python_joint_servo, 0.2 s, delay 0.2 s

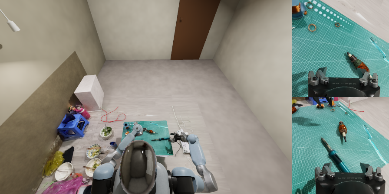R joints -55 50 23 75 2 -3 -64, 456 -268 87, 33 66 -67, 90 -43 1, 74. L joints 34 -77 9 -91 -104 22 -81, 505 32 110, 33 -13 -94, 43 -86 27, 76. Camera -53 -36 1360, 67 3 -75, 2 -100 -2
right.servo_j([-0.964, 0.879, 0.410, 1.315, 0.038, -0.045, -1.114])
right.gripper.move(0.074)
left.servo_j([0.586, -1.338, 0.154, -1.588, -1.823, 0.392, -1.410])
left.gripper.move(0.076)

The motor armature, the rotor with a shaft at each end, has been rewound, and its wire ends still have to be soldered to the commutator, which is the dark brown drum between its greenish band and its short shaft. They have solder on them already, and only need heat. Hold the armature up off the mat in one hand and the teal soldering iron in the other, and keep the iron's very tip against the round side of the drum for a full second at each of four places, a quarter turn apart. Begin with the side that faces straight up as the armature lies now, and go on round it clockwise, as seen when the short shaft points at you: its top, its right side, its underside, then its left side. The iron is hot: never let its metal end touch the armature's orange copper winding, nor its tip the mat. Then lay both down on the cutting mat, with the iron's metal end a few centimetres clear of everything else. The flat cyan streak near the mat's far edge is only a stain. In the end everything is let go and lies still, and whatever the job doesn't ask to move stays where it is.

right.servo_j([-0.749, 0.901, 0.266, 1.122, -0.032, 0.102, -1.265])
right.gripper.move(0.065)
left.servo_j([0.441, -1.486, 0.207, -1.347, -1.890, 0.164, -1.489])
left.gripper.move(0.068)
